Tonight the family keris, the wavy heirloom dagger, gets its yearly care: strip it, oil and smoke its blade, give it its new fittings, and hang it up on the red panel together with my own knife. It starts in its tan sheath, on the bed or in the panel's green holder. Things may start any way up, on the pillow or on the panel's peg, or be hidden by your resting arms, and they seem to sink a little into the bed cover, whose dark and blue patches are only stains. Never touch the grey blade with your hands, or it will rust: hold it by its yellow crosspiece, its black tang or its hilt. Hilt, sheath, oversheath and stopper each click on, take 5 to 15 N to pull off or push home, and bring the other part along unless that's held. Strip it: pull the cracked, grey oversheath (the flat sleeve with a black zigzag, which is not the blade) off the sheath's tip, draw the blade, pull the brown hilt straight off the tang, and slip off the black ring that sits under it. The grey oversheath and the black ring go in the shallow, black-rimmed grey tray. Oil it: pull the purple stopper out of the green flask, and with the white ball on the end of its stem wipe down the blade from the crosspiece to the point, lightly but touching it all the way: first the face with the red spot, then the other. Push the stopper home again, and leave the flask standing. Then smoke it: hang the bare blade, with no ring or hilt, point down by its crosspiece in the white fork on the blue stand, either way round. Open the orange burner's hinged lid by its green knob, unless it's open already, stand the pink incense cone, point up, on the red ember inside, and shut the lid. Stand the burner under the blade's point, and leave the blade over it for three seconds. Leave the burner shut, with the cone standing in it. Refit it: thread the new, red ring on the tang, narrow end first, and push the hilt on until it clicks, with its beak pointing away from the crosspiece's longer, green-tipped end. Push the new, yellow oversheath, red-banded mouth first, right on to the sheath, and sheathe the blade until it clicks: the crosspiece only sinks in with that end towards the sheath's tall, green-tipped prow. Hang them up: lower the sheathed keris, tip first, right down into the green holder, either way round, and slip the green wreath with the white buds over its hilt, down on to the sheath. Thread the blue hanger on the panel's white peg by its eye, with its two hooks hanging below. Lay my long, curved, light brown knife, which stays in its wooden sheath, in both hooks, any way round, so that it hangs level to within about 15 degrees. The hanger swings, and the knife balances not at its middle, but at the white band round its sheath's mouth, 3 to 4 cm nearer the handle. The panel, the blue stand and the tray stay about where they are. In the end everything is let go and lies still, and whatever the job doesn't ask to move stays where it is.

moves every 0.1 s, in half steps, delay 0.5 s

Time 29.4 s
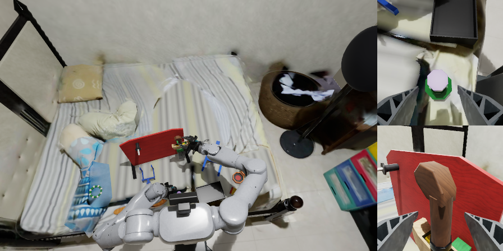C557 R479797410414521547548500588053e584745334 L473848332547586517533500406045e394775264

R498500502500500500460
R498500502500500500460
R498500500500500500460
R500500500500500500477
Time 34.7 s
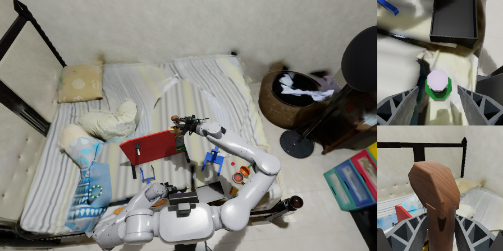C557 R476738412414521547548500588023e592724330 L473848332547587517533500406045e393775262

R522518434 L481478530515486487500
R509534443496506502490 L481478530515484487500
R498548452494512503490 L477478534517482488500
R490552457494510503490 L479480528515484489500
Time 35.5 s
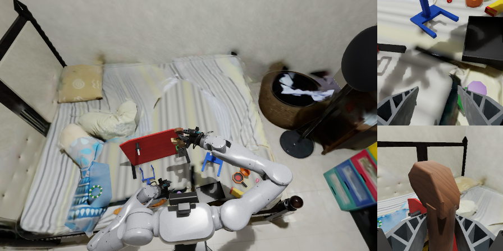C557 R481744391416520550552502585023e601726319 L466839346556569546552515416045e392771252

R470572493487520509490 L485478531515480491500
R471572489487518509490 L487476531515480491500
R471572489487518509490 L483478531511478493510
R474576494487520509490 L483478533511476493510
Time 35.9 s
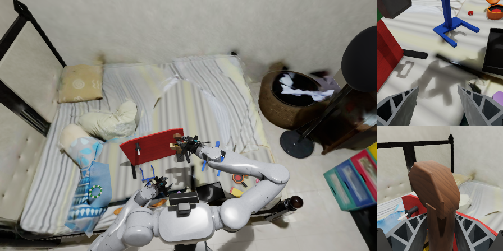C557 R478756389423520560563511577023e599731322 L462835352552561560563520425045e394771248

R475576492487518509490 L485476531512478495506
R475576492487518509490 L485476529512478495514
R476574494489520509490 L485476531512476495513
R477570492489518507490 L485478529511478495508
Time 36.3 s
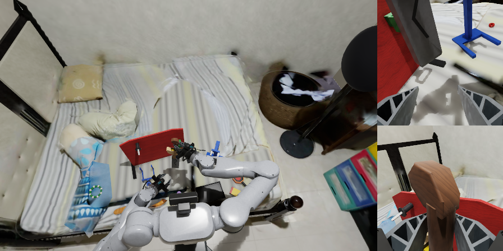C557 R474769389432520570573521565023e593738328 L458830359545552572574523437049e398773244

R479548490491510505490 L494486518507486495500
R482538494493508505490 L499492508502494498500
R488534499495510506490 L502496504
R490534497496510504490 L502496502
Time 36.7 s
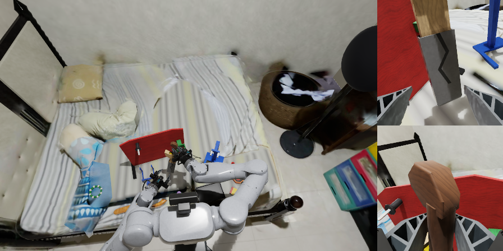C557 R471783389442522579581531551023e584747333 L454826365534544583584526452066e403777242

R488528495496506504490
R490522495496506504490
R492518497498506502490
R492512499
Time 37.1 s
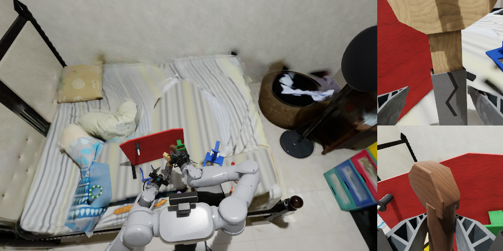C557 R469792389448524582583536542023e578754334 L453824368529542586587526458067e406779241

R492510499500502502490
R494510499498502502490
R494510497498502502490
R494508499500504502490
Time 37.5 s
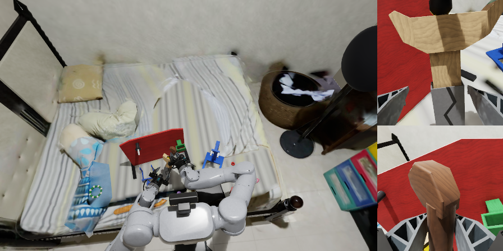C557 R468797388452526584585539536023e574758334 L453824368529542586587526458067e406779241

R496504500
R494500497
hold
hold
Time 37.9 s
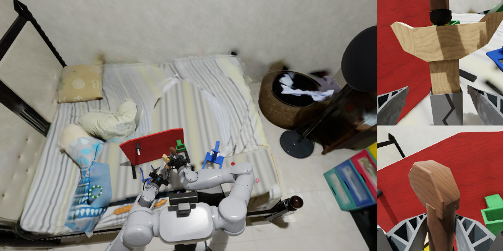C557 R467799388453527584585540534023e572759334 L453824368529541586587526458067e406779241

hold
hold
hold
hold
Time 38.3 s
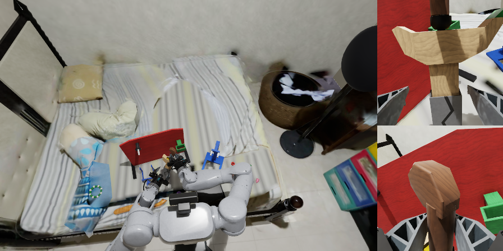C557 R467800388454526585585540533023e571760334 L453824368529541586587526458067e406779241

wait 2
L512514519501500492500
L525528536501498484500
L524528544501498488500
L520522544
L513512535
L508508523
L503504512500500500460
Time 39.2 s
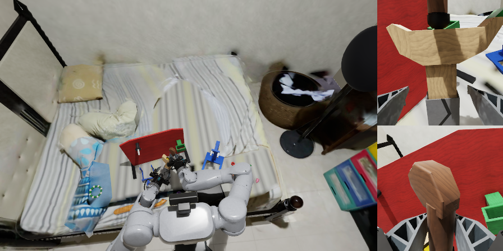C557 R466800388454526585585540534023e571760334 L456826371531539587589522459067e408781244

L502502504500500500460
L500500502500500500460
L500500500500500500460
L500500500500500500460
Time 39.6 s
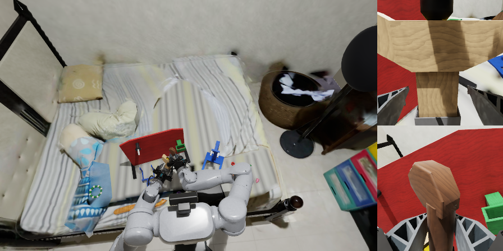C557 R466800388454526585585540534023e571761334 L459830378531539587589520459061e412786249

L500500500500500500460
R500500500500500500523
R500500500500500500523
R500502500498500500520
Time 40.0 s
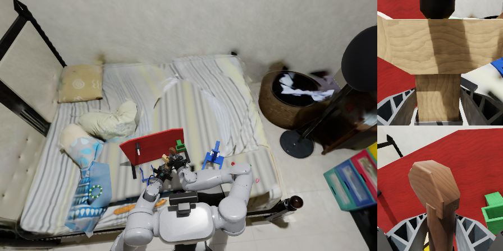C557 R466800388454526585585540533023e571761334 L459830378531539587589520459044e413787250

R500506498 L500496502
R500504500 L500496502
hold
hold
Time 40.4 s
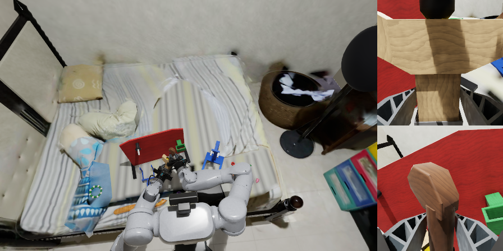C557 R466799388454526585585541533043e571761334 L459830378531539587589520459044e413787250

R512498479
R524492460
R533488443
R538488435
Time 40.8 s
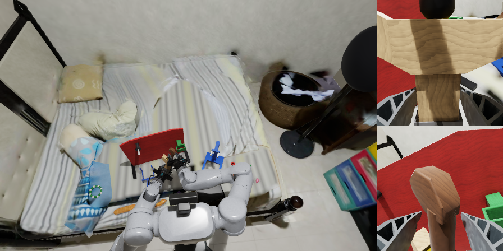C557 R466799388454526585585541533045e572760334 L459830378531539587589520459044e413787250

R529492446
R534490453495492491500 L500486502
R545484452492482481500 L500472502
R546480460494484481500 L498472500
R550494462494484481500 L488468481492500501490
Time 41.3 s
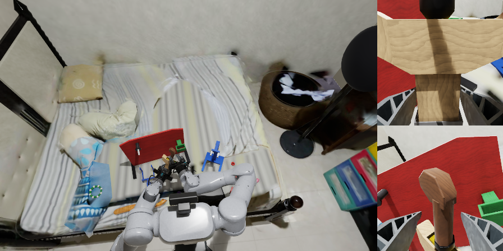C557 R471796379454525585585541534045e577759332 L459830378531539587589520459044e413787250

R551514452490480477500 L477462462486500501490
R547516466494486481500 L481464468492500501490
R543526470493488483500 L476492458484498503490
R542544464492484479500 L467510443472498501490
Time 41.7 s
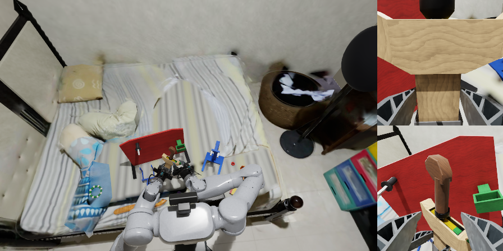C557 R478793369449533579585534540045e586753328 L459825378531538587589520460044e412786249

R541546466492486481500 L467510445474498502490
R537550469492484479500 L467512445474498502490
R535558469490480477500 L468520435468496501490
R528546478493486483500 L472516451476496502490
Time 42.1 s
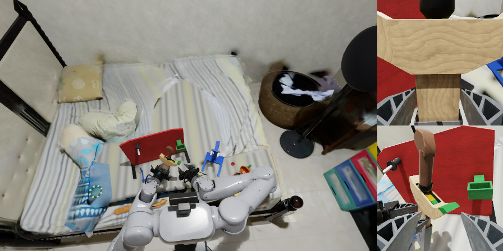C557 R485796361444544570583526550045e596746322 L455820371530547583590516459044e408782245

R530548483494488481500 L484516460478496502490
R528560474492482479500 L486522459472496503490
R528556480494486481500 L489518465476496502490
R528560482492486481507 L491518471478496502490
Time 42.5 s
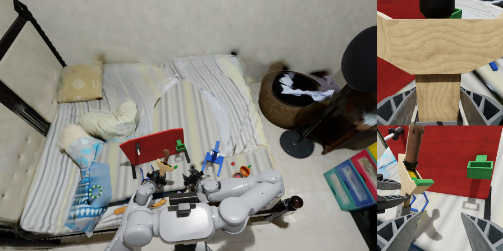C557 R491806353442556559578517560045e601742316 L449823360529563572591507458044e406778240

R526566478490482479507 L493522469472494503490e490504521
R524558482494484481500 L494518473476494502490e463486533
R520558482494484481512 L499508488481472484490
R520566478492480479512 L494506495481444468490
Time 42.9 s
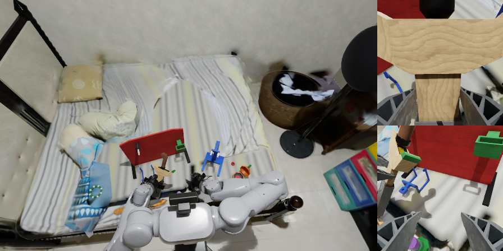C557 R496817349444567549572510569047e603740314 L446827351526576559592500461044e404776240

R518560482492482481507 L498504498483444466490e554532483
R518560482492484481512 L498504496483442464490e576538481
R518566480492482479511 L498504498479434462490
R518560482494482481507 L502502498483442464490
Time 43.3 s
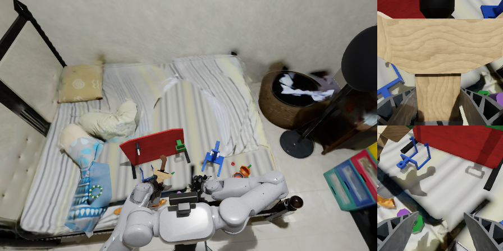C557 R500828345448575540565505576056e602741316 L445829347523583550595490472044e405777241

R509534489495490489500 L508498503484434456490e587528496
R505512494 L502500500479416450490e572518499
R502504496 L516520497470444473490
R502502498 L534536501468480495490
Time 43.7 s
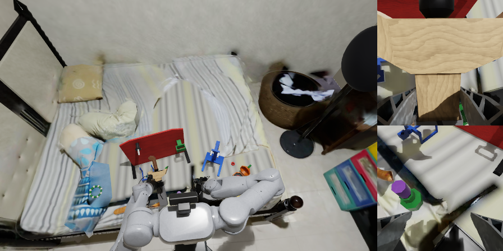C557 R504840342455584529555501583073e599742319 L444830346522584549592465518044e417783239

R502502498 L549538513470494501490e491528575
R502502498 L549540515470494503490e485524581
R502502498 L549544519469498507490
R502502498 L554546525469496505490
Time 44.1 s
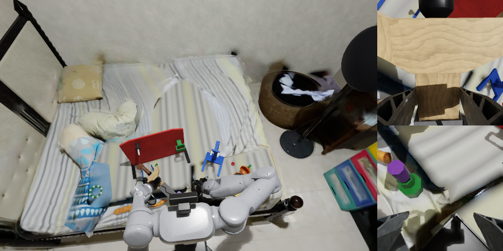C557 R505844340457586526552500586074e597743322 L444832346520586546560452564044e432790241

L534530519481500506490
L516532522485502513490e419474597
L534536525479498508490e443472613
L533536529481500510490
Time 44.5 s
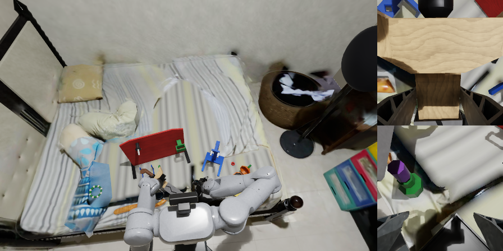C557 R505844340457587526552500586074e597743322 L454840348516595526556469577044e430794255

L514520521489500507490
L517518514491500505490e495486552
L521520512489498505490e501486554
L517520516489500505490
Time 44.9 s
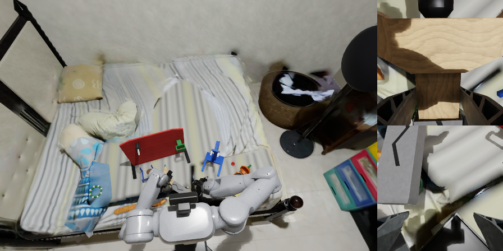C557 R505844340457587526552500586074e597743322 L463847352514598512553483583044e418792274

L515516513492500503490
L515514507494500501490
L512512505494500501490e493482535
L510510503e487478537
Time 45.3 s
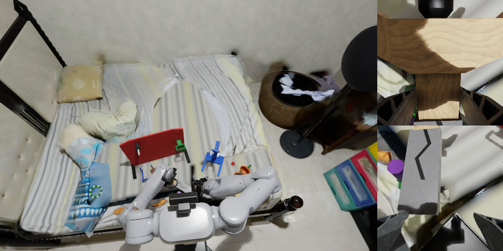C557 R505844340457587526552500586074e597743322 L468851356510599504552491585044e416789287

L497508508497502506490
L497508506
L504508502496500502490
L506508503e491480531
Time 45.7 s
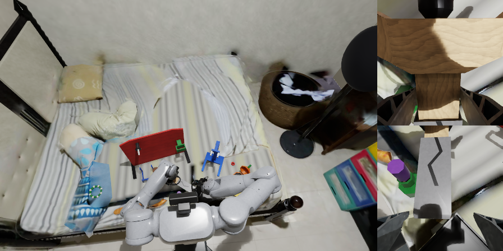C557 R505844340457587526552500586074e597743322 L472853357510599499551496586044e418787294

L504506500496500502490e483474533
L489504505
L490504503
L494504497
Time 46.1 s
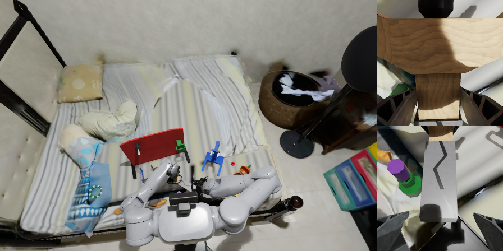C557 R505844340457587526552500586074e597743322 L472855359508600498551498586044e417785300

L494504497
L494504497
L494504497
L494504497
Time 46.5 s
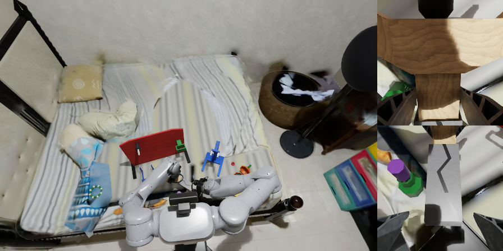C557 R505844340457587526552500586074e597743322 L473855360508600496551499586044e416782303

L494504497
L496504498
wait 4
R491524505504500500500
R481548510506500499500
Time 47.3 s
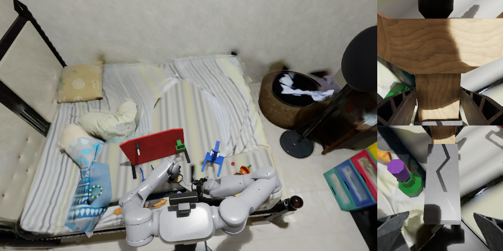C557 R505844340457587526552500586074e596745323 L473855359507600496551500586044e416782303

R477554508
R473544508
R479530508
R484520505
R490508501500498502460
R494502501500500502460
R498498502500500500460
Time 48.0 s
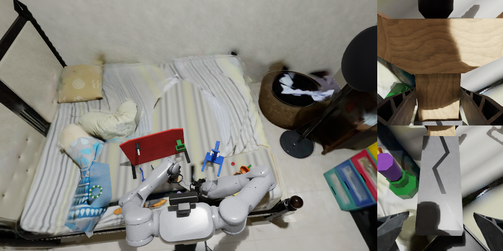C557 R502854343458587528552497585074e591749326 L473855359507600496551500586044e416782303

R498498502500500500460
R498498502502500500460
R498498502502500500460
R509498495
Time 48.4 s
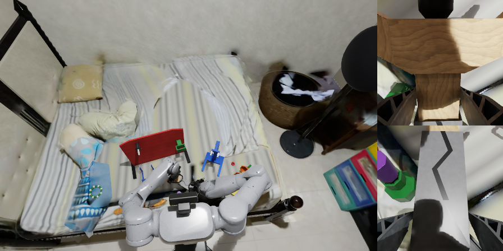C557 R500856343458586527551498586053e589751327 L473855359507600496551500586044e416782303

R517498490
R525500486
R528500484
R530500483
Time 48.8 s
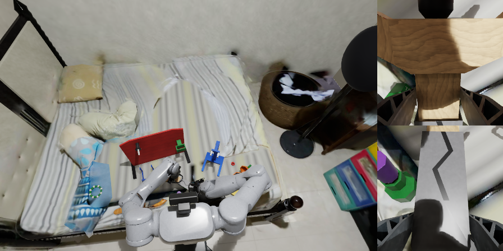C557 R500856343458586528551498586053e589751327 L473855359507600496551500586044e416782303

R534500481
R549500472
R559498465
R549500472
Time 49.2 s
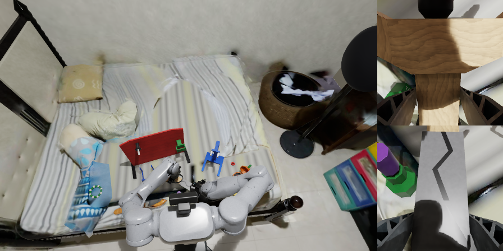C557 R504856341458586528551497586053e592750325 L473855359507600496551500586044e416782303

R549500472
R549498472
R549500472
R528498484
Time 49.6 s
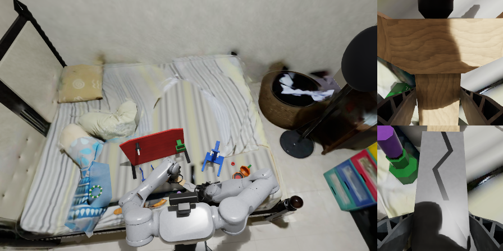C557 R513856336458586528551497586053e597747320 L473855359507600496551500586044e416782303

R523498488
R523498486
R523498486
R517498490
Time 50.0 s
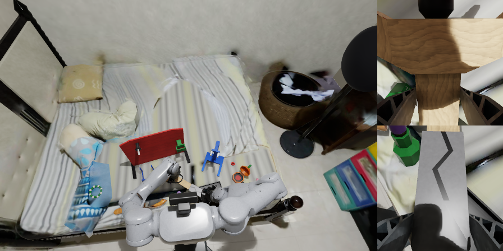C557 R522856330458586528551497586053e602744313 L473855359507600496551500586044e416782303

R513496493
R509496495
R507496495
R505496494
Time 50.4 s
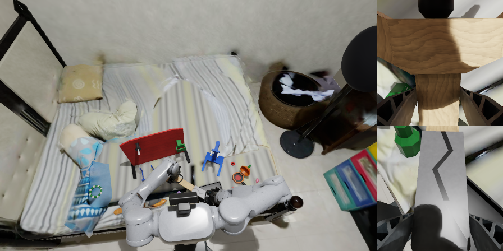C557 R526857327458587528551497586053e605742309 L473855359507600496551500586044e416782303

R507496495
R506498497
R504498498
hold
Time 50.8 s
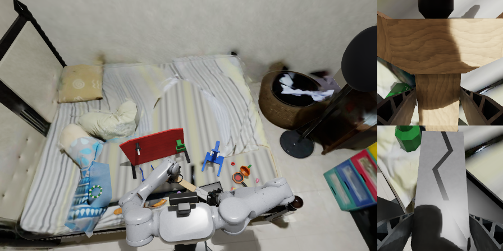C557 R529857326458587528551497586053e607741307 L473855359507600496551500586044e416782303

hold
R498496502
R498496502
hold
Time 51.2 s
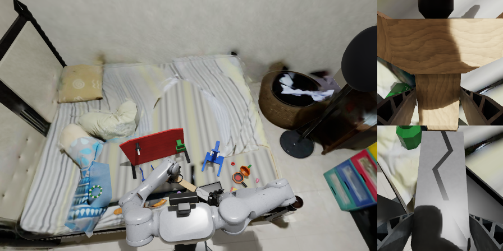C557 R530857325458586528551497586053e607740306 L473855359507600496551500586044e416782303

hold
hold
hold
hold
hold
